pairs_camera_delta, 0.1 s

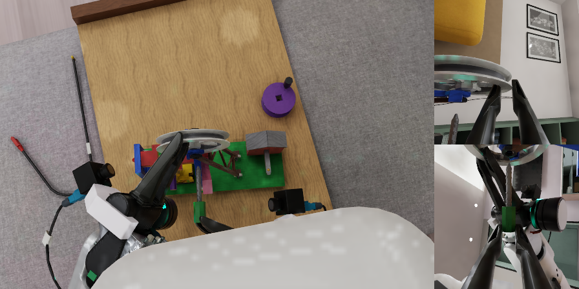R -14 93 543, -84 -47 -26, -39 19 90, 12. L -41 -1 515, 53 -85 -5, -33 -15 -93, 10. Camera 781, 0 -20 -98

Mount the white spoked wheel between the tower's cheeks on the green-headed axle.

R: position x=+0 y=+0 z=+0 grip=-12 | L: position x=+0 y=+1 z=+2 rotation rx=+0.1 ry=+0.1 rz=+0.1 grip=-10
